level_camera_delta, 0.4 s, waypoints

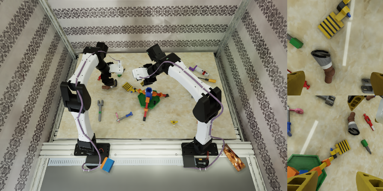R -30 720 510, -62 77 13, -28 -38 88, 46. L -213 794 573, 25 97 8, 8 7 -99, 80. Camera 966, -2 87 49, 100 2 0

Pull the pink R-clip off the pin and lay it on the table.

R430583446485504460500 L498477501507496497501
